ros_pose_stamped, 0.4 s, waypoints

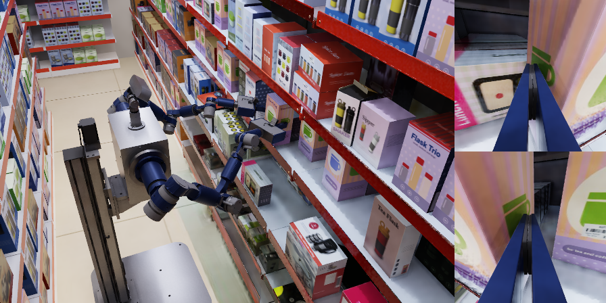R 752 21 469, 92 34 -18, 33 -94 -6, 0. L 756 172 473, 90 -40 -17, -40 -92 6, 0. Base. Camera -144 -1386 1442, 32 76 -56, 92 -39 0
right_pose: {position: {x: 0.7520, y: 0.0209, z: 0.4685}, orientation: {x: -0.759, y: -0.111, z: -0.629, w: 0.131}}
right_gripper: {position: 0.0000}
left_pose: {position: {x: 0.7563, y: 0.1723, z: 0.4732}, orientation: {x: 0.752, y: -0.137, z: 0.626, w: 0.151}}
left_gripper: {position: 0.0000}
base: {forward: 0.0000, left: 0.0000, turn_left: 0.000}

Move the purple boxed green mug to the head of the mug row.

right_pose: {position: {x: 0.7516, y: -0.0036, z: 0.4692}, orientation: {x: -0.760, y: -0.112, z: -0.626, w: 0.134}}
left_pose: {position: {x: 0.7568, y: 0.1479, z: 0.4731}, orientation: {x: 0.752, y: -0.143, z: 0.625, w: 0.150}}
